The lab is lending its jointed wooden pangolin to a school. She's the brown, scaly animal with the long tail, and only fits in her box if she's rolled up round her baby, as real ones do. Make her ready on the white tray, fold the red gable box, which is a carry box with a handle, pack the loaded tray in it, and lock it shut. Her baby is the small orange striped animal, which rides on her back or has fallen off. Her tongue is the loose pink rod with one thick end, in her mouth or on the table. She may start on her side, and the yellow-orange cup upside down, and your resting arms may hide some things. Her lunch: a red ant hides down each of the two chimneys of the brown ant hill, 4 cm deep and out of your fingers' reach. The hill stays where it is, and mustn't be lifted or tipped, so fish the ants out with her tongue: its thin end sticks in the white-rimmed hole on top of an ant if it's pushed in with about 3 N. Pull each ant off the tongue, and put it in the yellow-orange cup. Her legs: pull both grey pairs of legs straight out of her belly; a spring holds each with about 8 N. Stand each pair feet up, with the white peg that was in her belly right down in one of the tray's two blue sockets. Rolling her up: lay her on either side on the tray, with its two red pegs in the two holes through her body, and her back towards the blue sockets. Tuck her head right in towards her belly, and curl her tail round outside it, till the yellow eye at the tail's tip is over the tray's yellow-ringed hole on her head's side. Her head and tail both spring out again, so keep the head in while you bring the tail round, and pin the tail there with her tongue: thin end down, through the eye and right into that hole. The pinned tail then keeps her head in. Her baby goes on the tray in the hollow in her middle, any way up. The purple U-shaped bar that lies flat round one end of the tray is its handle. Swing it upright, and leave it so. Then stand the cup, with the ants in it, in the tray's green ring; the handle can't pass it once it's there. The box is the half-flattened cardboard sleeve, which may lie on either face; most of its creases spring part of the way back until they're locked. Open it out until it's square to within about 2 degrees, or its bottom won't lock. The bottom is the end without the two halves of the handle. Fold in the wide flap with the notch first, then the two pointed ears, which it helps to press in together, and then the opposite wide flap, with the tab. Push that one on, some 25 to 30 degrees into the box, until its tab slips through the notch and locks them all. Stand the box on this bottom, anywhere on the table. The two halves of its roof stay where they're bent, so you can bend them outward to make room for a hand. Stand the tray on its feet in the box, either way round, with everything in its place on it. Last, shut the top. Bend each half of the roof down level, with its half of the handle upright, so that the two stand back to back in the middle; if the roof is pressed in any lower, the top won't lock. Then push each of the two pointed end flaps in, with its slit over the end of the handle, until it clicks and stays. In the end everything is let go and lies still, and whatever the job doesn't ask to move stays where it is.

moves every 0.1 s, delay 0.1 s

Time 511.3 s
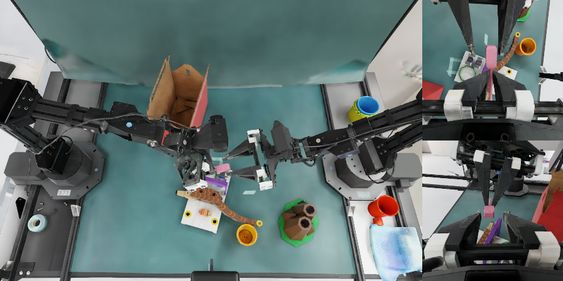C565 R510673314402516485484499599036 L502676310551585493509486401004

R492495495
R494494495
R497493495
R499493496
R500493496
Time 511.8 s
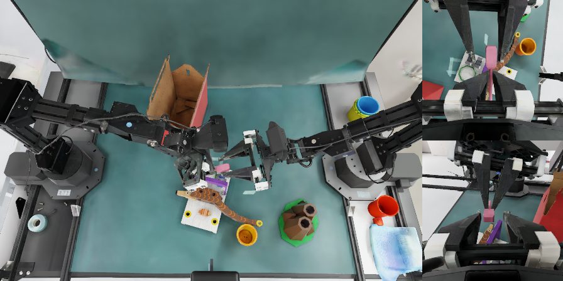C565 R508673314402516485485499599036 L502676310551585493509486401004

R499494496
R500494496
R500493496
R499492496
R500493496
R500493496
R500493496
R500493496
R500493496
R500493496
R500493496
R500493496
R500491494
R500488493
R500488493
R500489493
R500488494
R501488495
R501489495
R501488495
R501489495
R501488495
R501489495
R501488494
R501488495
R501489495
R501488494
R501488494
R501489495
R501488494
R501488494
R501489494
R501489495
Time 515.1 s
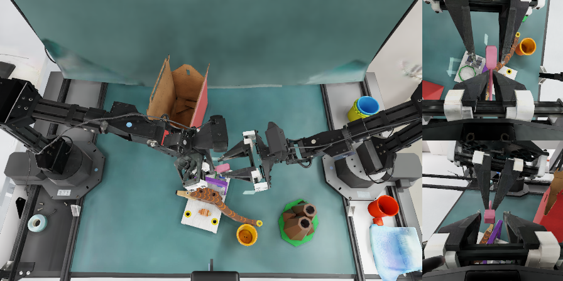C565 R507673314403517485485499599036 L502676310551585493509486401004

R501489495
R501489494
R501489495
R501489495
R501488494
R501489495
R501489494
R502486493
R502483492
R502483493
R502485494
R501486495
R501486495
R501488495
R501488495
R501488495
R501487495
R501487495
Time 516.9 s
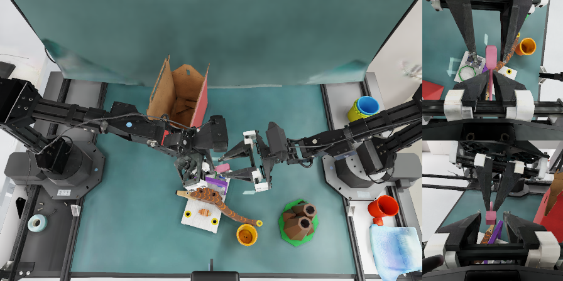C565 R508672313403517485485499599036 L502676310551585493509486401004

R501490495
R501492496
R501492496
R501492497
R501492496
R501492497
R501492497
R501492497
R501492497
R501492497
R501494497
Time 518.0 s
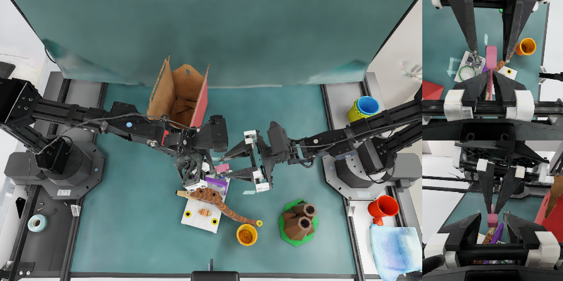C565 R508670312402516485484499599036 L502676310551585493509486401004

R500497498
R500498499
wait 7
R499502500
R499504500
R499505501
R499508502
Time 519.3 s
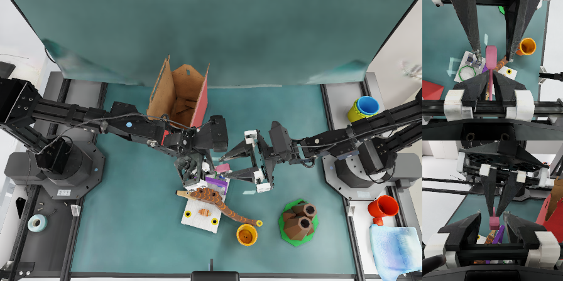C565 R508669312402514484484499599036 L502676310551585493509486401004

R499511503
R499514504
R499514504500501497500
R500513504500501497500
R500512504500501497500
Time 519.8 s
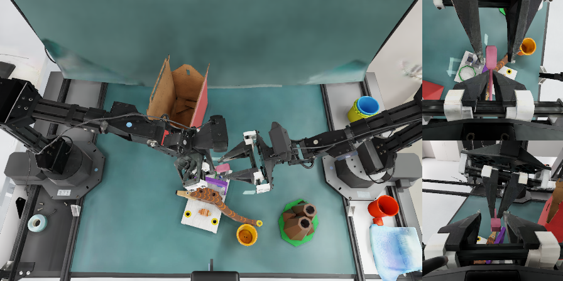C565 R507669311402512483483498598036 L502676310551585493509486401004

R500512504500501497500
R500511504500501497500
R500511504500501497500
R500511504500501497500
R500510504
R500510504
R500511504
R500510504
R500510504
R500510504
R500509504
R500510504
R500509504
R500509504
R500510504
R500510504
R500509504
R500509504
R500510504
R500510504
R500510504
R500509504
R500509504
R500509504
R500509504
R500510504
R500510504
R500509504
R500509504
R500510504
R500509504
R500510504
R500509504
R500509504
R500510504
R500510504
R500510504
R500509504
R500510504
R500509504
R500509504
R500509504
R500509504
R500512506500502497500
R501514507501503496500
R501514508501503495500
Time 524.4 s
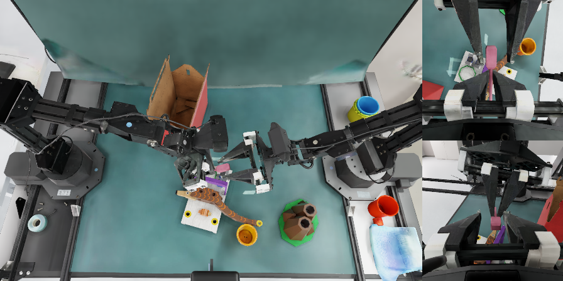C565 R507670311402514483483498599036 L502676310551585493509486401003

R501516508501503494500
R501513506501502496500
R501509505501502497500
R501509504
R501508504
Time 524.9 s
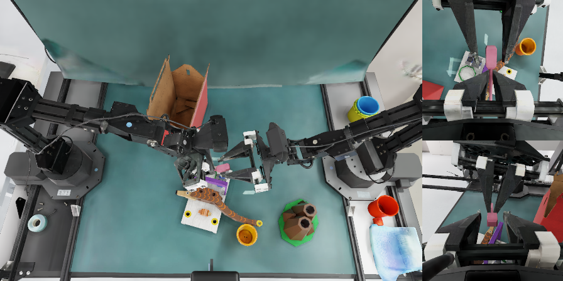C565 R507672313402517486485498599036 L502676310551585493509486401003

R501507503
R501508502
R500507502
R501507502
R501507503
R501507502
R501507502
R501507502
R501507502
R501507502
R501507502
R501507502
R501507502
R501507502500500499465
R501507502500500499465
R501507503500501499478
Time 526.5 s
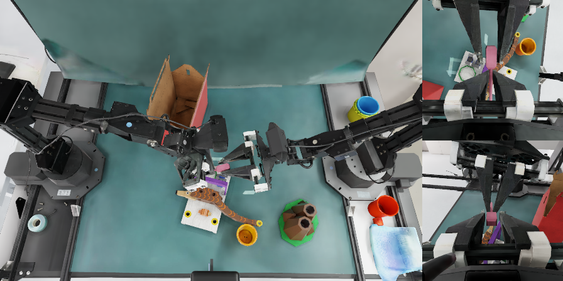C565 R507672313402517486486498599019 L502676310551585493509486401003

R501507503500501498486
R501507503500501498486
R501507503500501498486
R501507503
R501507503
R501507503
R501507503
R501507503 L500500500500500500527
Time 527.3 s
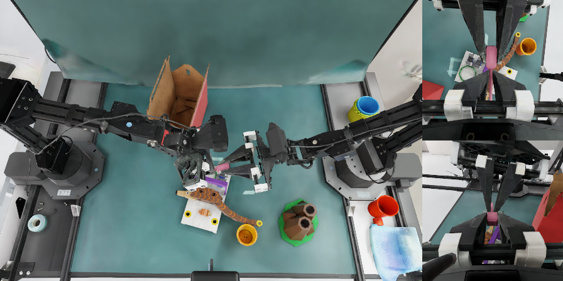C565 R507672313402517486486498599015 L502676310551586493509487401003

R501507503 L500500500500500500527
R501507502 L500500500500500500520
R501506503
R501506503
R501506503
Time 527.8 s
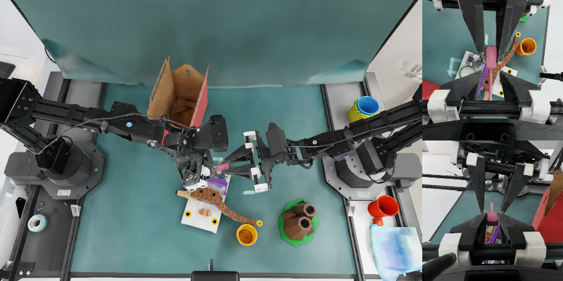C565 R507672313402517486486498599015 L502676310551586493509487401029

R501506503
R501506503
R500506503
R501506503 L493488502
R501506503 L485477502
R501506503 L480468503
R501506503 L479465503
R501506503 L486477502
R501506503 L493489501
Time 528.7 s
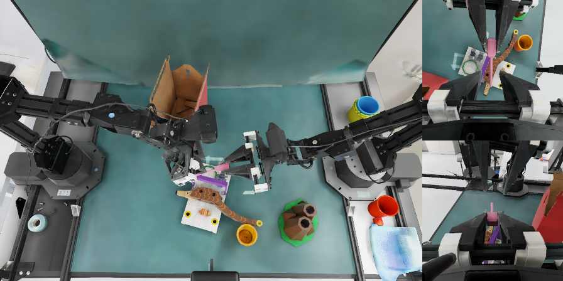C565 R507672313403518486486498599015 L496666311551585493509487401029

R515500504501500495490 L499497500
R528495506501499491490
R538488507501499489490
R528493507500500492490
R529496504500500491490
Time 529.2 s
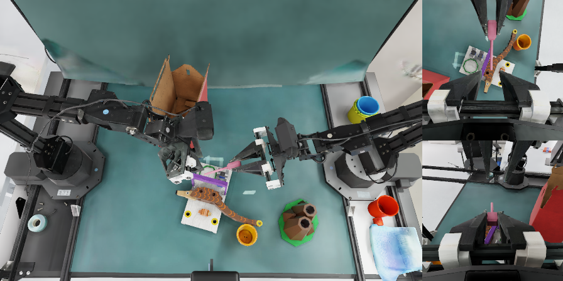C565 R516669314405526485484499599015 L495664311551585493509487401029

R534498503501499489490
R541496502502498487490
R529499501501498491490
R529504497501497489490
R534507493501496487490
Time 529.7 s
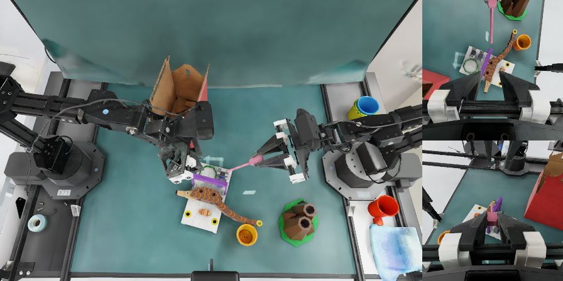C565 R529666315409539485483499599015 L495664311551585493509487401029

R538506491502495486490
R540506490503494485490
R541506490504493484490
R534504491504494486490
R534501491504493486490 L505505489500505495500
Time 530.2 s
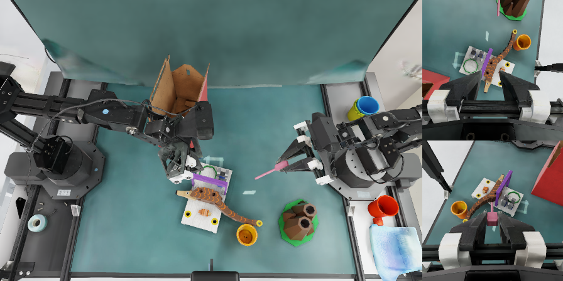C565 R546669312421558480475500597015 L495664311551585493509487401029

R536501490504493485490 L510508478501510490500
R528500493503494488490 L509510479501510491500
R528500492505493487490 L509512473502512489500
R532500492506492485490 L511515471503513487500
R536500490508490483490 L514517464503515485500
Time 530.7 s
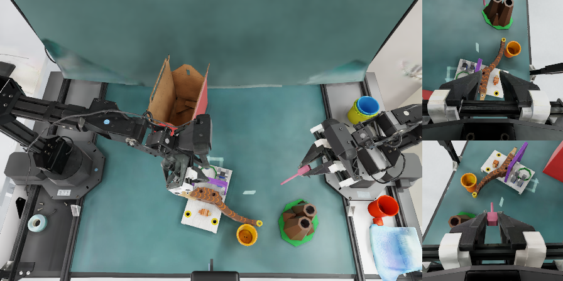C565 R560670310436574478466500594015 L500665304562577487494488401029

R536501490508489482490 L514518461503515484500
R533501492509489482490 L515521461503514484505
R530501493509490483490 L516522462503514484505
R519501495507493488490 L510518474502509489500
R517501495508492488490 L509523478502506492500
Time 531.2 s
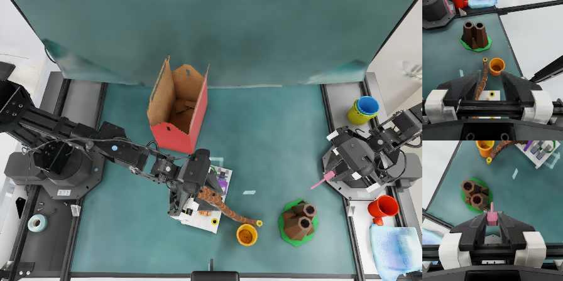C565 R575670306459589479452499588015 L507670288576560474471496404033

R520502495510491486490 L512528478503506492500
R522504495512491484490 L513538482503505495500
R520505495512491484490 L511542485502503498500
R512511497509495489490 L509542492
R505515498505498495490 L507538494
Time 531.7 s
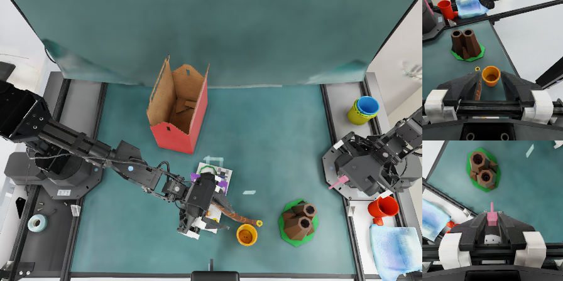C565 R583671305479597488441497581015 L513681280580553471465501406033

R502517499502499498490 L505532496
R501515500 L502522498
R501510500 L501519499
R501506501 L500519498
R501506501 L500518498
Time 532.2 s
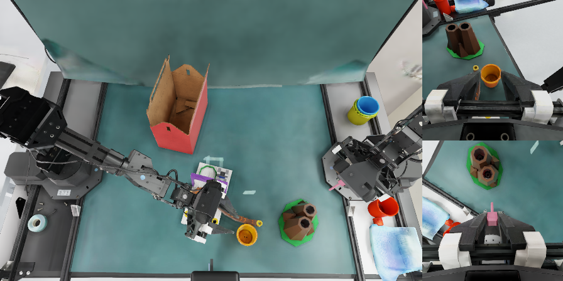C565 R583674304481598489440497580015 L516690279580553471465502407033

R501505501 L500516499
R501505501 L499514499
R501505500 L499514499
R501505501 L500514499
R501505501 L499513499
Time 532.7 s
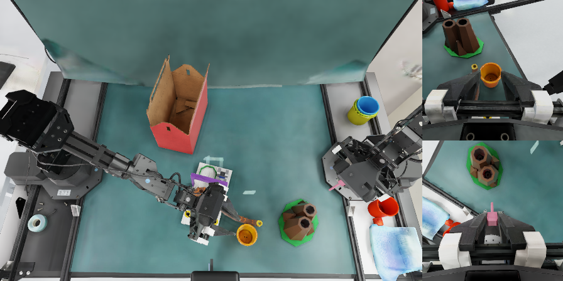C565 R584674304481598489440497580015 L517694278579553471464502407033

R501505501 L498510499
R501505501 L498507500
R501505501 L497506500
R501504500 L497505500
R500503500 L497505500
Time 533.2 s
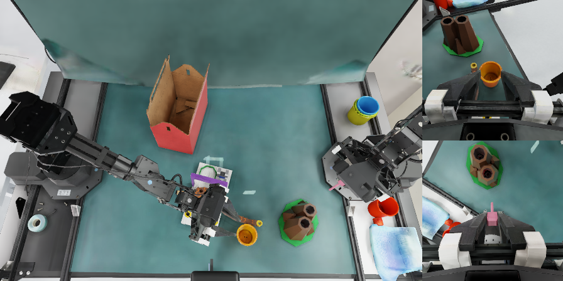C565 R584675304481598490440497580015 L518696278579553471465501406033

R500502500 L497505500
L497504500
L497505500
L497504500
L497504500
L497504500
L497504500
L497504500
R491500492 L497504500
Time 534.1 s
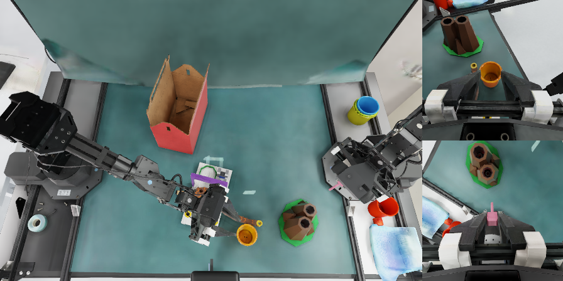C565 R584675304482598491440497580015 L518696278579553471465502406033

R482499484499499499490 L497504500
R474497477 L499503499
R473495476497499501490 L499501499
R480494483497499502490
R484498486497499502490
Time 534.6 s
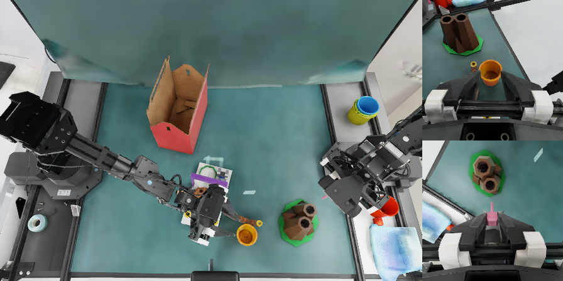C565 R577677298485598491438498578015 L517697278579554471464502407033

R485500488497500501490
R486500490
R489502494498501502490
R493503496498501502490
R495504498
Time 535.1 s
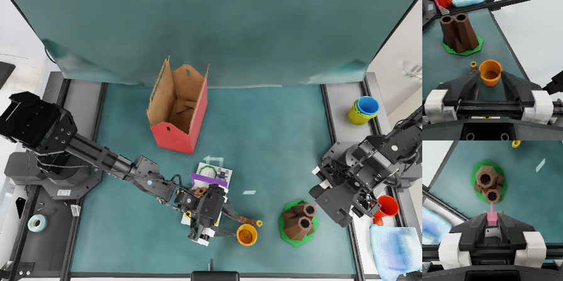C565 R573679293485598489437499578015 L517697278579554471464502407033

R497504500
R498505500
R499507501
R499507501
R499508501
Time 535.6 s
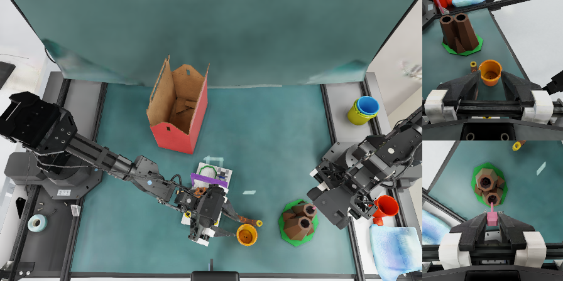C565 R572681293484598488437499578015 L517697278579554471464502407033

R499505501
R499502501
hold
hold
hold
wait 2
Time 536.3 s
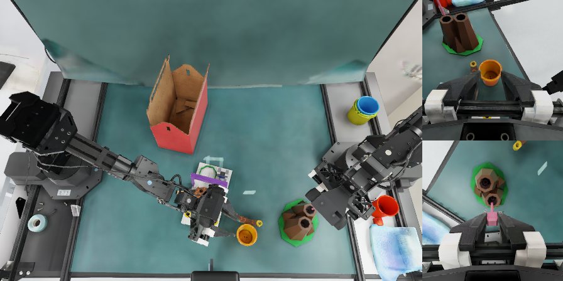C565 R572683293484598488437499578015 L517697278579554471464502407033

hold
hold
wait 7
R500505500
R500510500
R500513500
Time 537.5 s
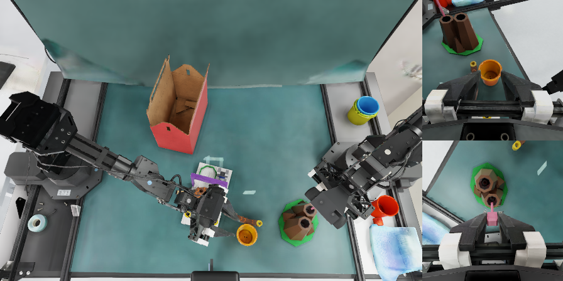C565 R571683293484598488438499578015 L517697278579554471464502407033

R500515500
R500516500
R500516500
R500517500
R500517500
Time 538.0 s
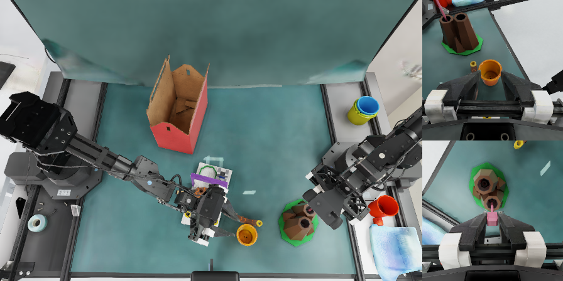C565 R571689293483598487438499578015 L517697278579554471464502407033

R500515500
R500513500
R500511500
R500510500
R500510500
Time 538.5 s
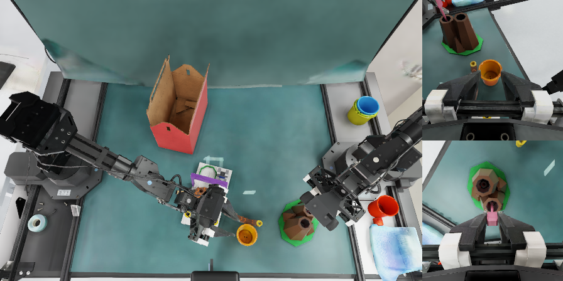C565 R571694293483598487438500578015 L517697278579554471464502407033

R500510500
R500510500
R501510500
R501510501
R501510501
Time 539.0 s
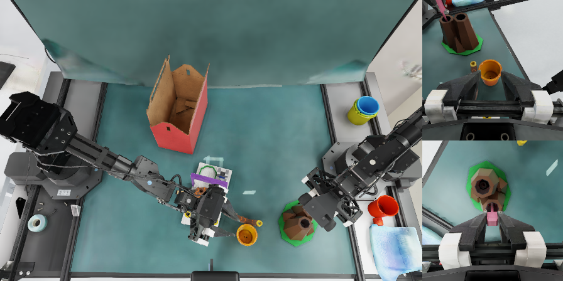C565 R571697293483598487438500578015 L517697278579554471464502407033

R501510501
R502509501
R502510501
R503511502
R504511502
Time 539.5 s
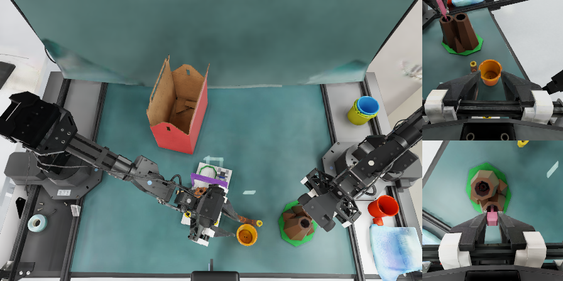C565 R571698293482597486438500578015 L517697278579554471464502407033

R504510502
R504510503502500497490
R504510503502500497490
R504509503502500497490
R505510503503500497490
R505510503503499497490
R504509503502499497490
R505510503502499497490
R505510503502500497490
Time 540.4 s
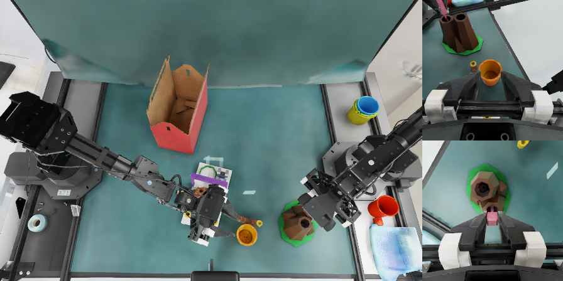C565 R571698292481597485437500578015 L517697278579554471464502407033

R505510503502500497490
R504509503503500497490
R504510503503500497490
R504509503503500497490
R505509503502500497490
R504507502503500497490
R503503502503500497490
R503501501503500497490
R502498501502500497490
R500495499
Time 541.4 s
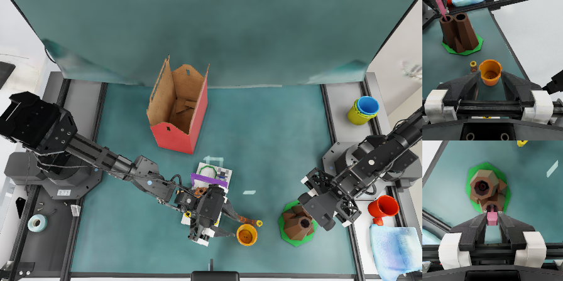C565 R571698293482597486438500578015 L517697278579554471464502407033

R499492498
R498489497
R497487497
R497485497
R498485497
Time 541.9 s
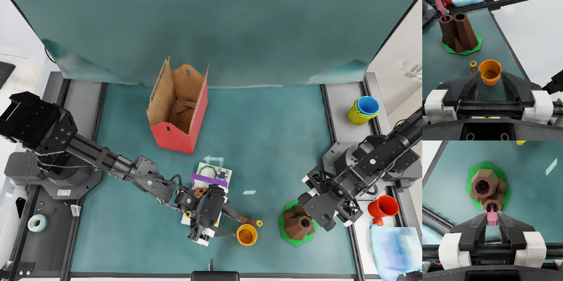C565 R571695293484598488438500578015 L517697278579554471464502407033

R498483497
R498482497
R499481498
R498481498
R498481498
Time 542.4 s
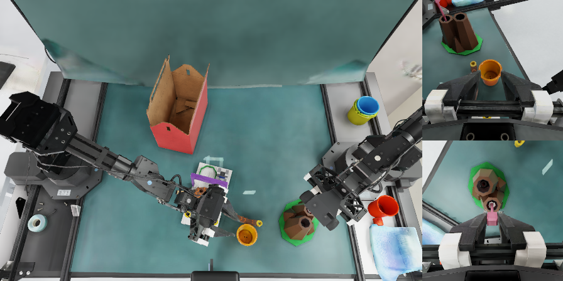C565 R571690293485598488438500578015 L517697278579554471464502407033

R498482497
R498480498
R499479498
R498472498
R499466498
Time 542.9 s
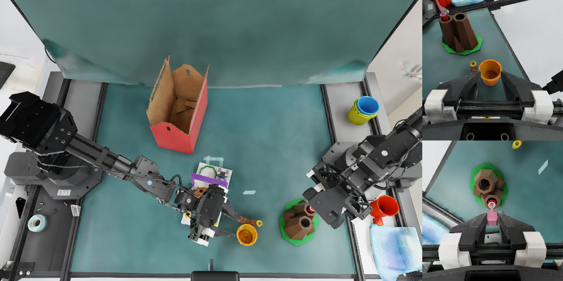C565 R571683293485598488438500579015 L517697278579554471464502407033

R498462497
R498462498
R499473497
R499485497
R499493498
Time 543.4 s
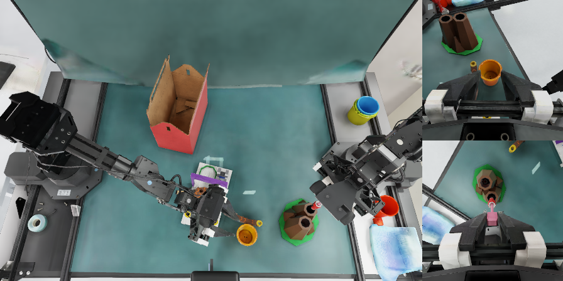C565 R571672293485598488438500579015 L517697278579554471464502407033

R499494497
R499494497
R499494497
R499494497
R499494497
R499495497
R499495497
R499495497
R499495497
R499496498
R500497498
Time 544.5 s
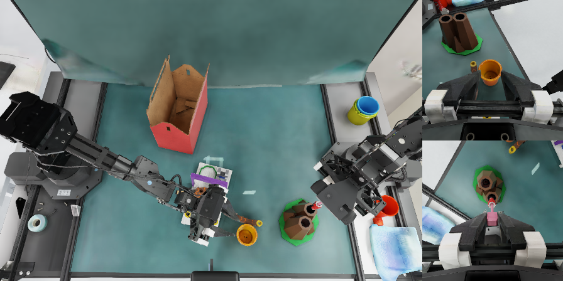C565 R571671293485598488438500579015 L517697278579554471464502407033

R500498499
R500498499
R500498499
R500498499
R500498499
R499498499
R499498499
R500498499
R500498499
R500498499
R500498499
R499498498
R500498498
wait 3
R485500496501508499490
R470499492501516499490
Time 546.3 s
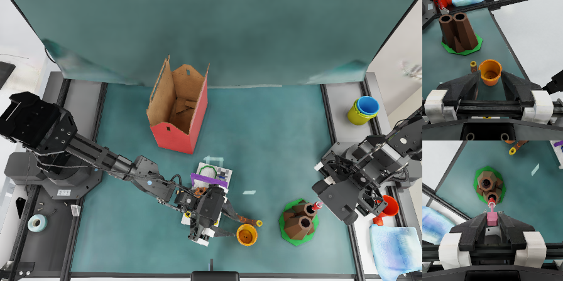C565 R571670292484598488439500579015 L517697278579554471464502407033

R475501494502513499490
R471501495501514499490
R465501494501518499490
R470502496501515499490
R469503495501515500490
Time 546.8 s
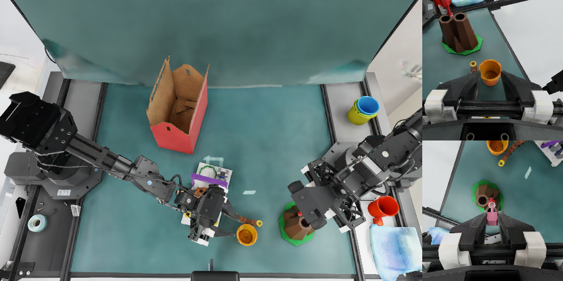C565 R559669288483598493458500591015 L517697278579554471464502407033

R465503493500517500490
R470503494500514500490
R468504493500515501490
R464506490500517501490
R468506492500515501490
